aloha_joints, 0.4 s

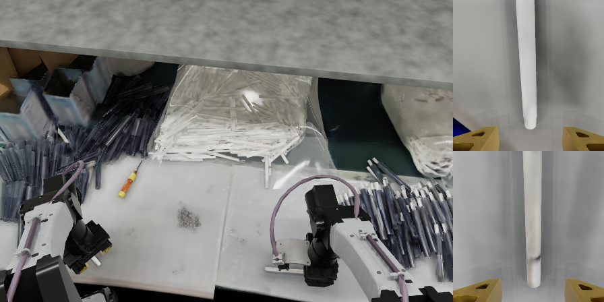R joints 13 76 40 -55 0 -81, 183 -189 34, -2 0 -100, 100 6 -2, 34. L joints 30 69 36 -57 0 -24, 139 312 35, -1 0 -100, 81 -59 -1, 35. Camera -99 -31 859, 57 8 -82, 14 -99 0
[0.524, 1.209, 0.620, -0.999, 0.003, -0.417, 0.37, 0.219, 1.333, 0.701, -0.960, 0.003, -1.406, 0.37]

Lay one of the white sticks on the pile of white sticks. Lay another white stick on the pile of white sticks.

[0.523, 1.226, 0.586, -0.948, 0.003, -0.428, 0.36, 0.202, 1.355, 0.672, -0.909, 0.003, -1.422, 0.36]
